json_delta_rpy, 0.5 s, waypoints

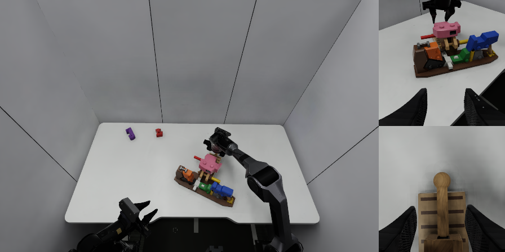R 455 -107 90, 31 -12 -94, -47 -88 -4, 46. L 123 184 216, 65 -62 -44, -69 -73 1, 34. Camera -101 59 970, 63 -2 -77, 0 -100 2

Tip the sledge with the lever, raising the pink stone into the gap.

{"right": {"position": {"x": 4.4, "y": -10.1, "z": 8.9}, "rotation": {"roll": 19.1, "pitch": -5.9, "yaw": -3.0}, "grip": 0.47}, "left": {"position": {"x": 0.2, "y": 0.3, "z": 0.1}}}
